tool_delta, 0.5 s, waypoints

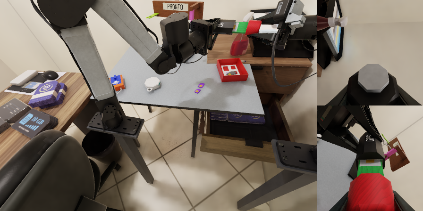R 270 203 472, -78 12 62, 32 -77 55, 40. L 167 204 528, 76 -9 64, -5 -100 -8, 40. Camera 438, -10 73 68, 99 14 0

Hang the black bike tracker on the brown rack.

R503501521500503498493 L500500500500500500460
